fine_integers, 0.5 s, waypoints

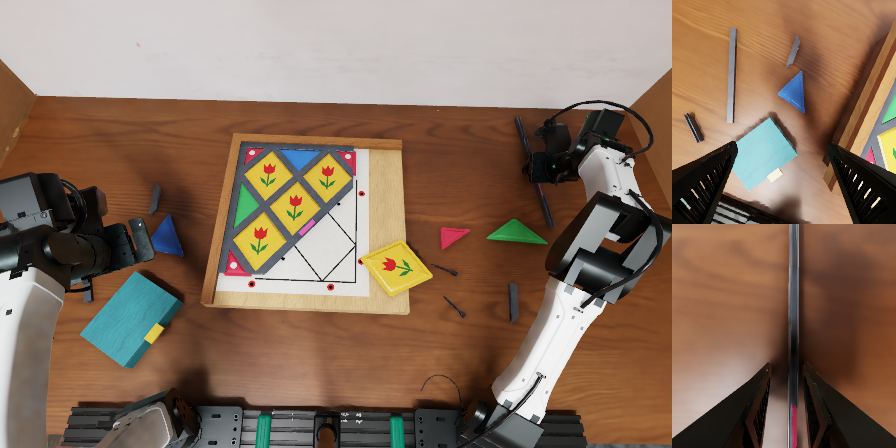R 556 -483 15, 50 3 -87, 5 -100 -1, 31. L 267 356 174, 39 16 -91, 38 -93 0, 91. Camera 48 -1 751, 43 -1 -90, 1 -100 2
55616,-48329,1450,-30164,-655,-8032,3139,26728,35585,17399,-29334,-5748,-6464,9100

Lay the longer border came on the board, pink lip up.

55552,-48588,1955,-30229,-616,-8075,3224,26745,35566,17396,-29335,-5744,-6473,9100
